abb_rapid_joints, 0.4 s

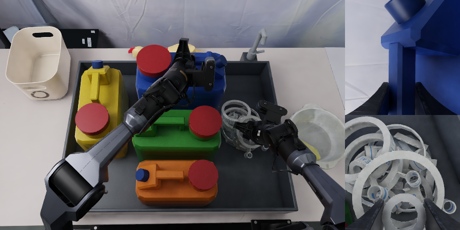R joints 13 84 -45 -11 36 41, 307 -257 126, 40 -5 -91, -35 -93 -10, 39. L joints -42 114 -104 29 33 43, 465 -47 293, 79 -33 -52, -55 1 -84, 25. Camera 2 23 920, 42 -2 -91, -2 -100 1
T_ROB_R: MoveAbsJ [12.9,83.6,-44.7,-11.3,35.8,40.9], vmax, fine, tool0;
T_ROB_R: g_MoveTo 39.3;
T_ROB_L: MoveAbsJ [-41.5,113.9,-104.3,28.7,33.2,42.7], vmax, fine, tool0;
T_ROB_L: g_MoveTo 25.0;

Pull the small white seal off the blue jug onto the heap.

T_ROB_R: g_MoveTo 85.5;
T_ROB_L: MoveAbsJ [-41.4,113.8,-104.4,28.5,33.5,42.8], vmax, fine, tool0;
T_ROB_L: g_MoveTo 62.2;
